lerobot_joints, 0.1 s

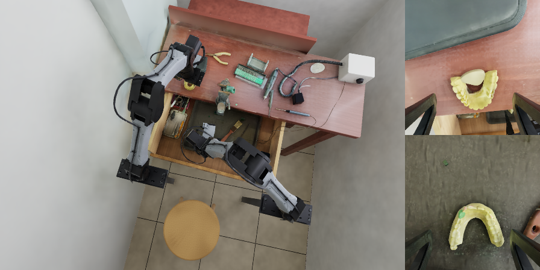R joints 66 145 82 -14 20 58, 238 79 -135, 40 5 -92, 10 -99 -1, 87. L joints -11 132 108 -60 0 -4, 462 220 43, 10 -2 -99, -13 -99 0, 91. Camera -6 45 962, 24 6 -97, 23 -97 0
{"right_j1.pos": 65.8, "right_j2.pos": 145.4, "right_j3.pos": 82.0, "right_j4.pos": -13.6, "right_j5.pos": 20.1, "right_j6.pos": 57.8, "right_grip.pos": 89, "left_j1.pos": -11.1, "left_j2.pos": 132.4, "left_j3.pos": 108.4, "left_j4.pos": -60.1, "left_j5.pos": -0.3, "left_j6.pos": -3.8, "left_grip.pos": 92}

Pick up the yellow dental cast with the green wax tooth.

{"right_j1.pos": 66.0, "right_j2.pos": 146.3, "right_j3.pos": 80.6, "right_j4.pos": -12.5, "right_j5.pos": 20.6, "right_j6.pos": 57.4, "right_grip.pos": 88, "left_j1.pos": -11.1, "left_j2.pos": 129.8, "left_j3.pos": 111.5, "left_j4.pos": -62.0, "left_j5.pos": -0.4, "left_j6.pos": -3.9, "left_grip.pos": 92}
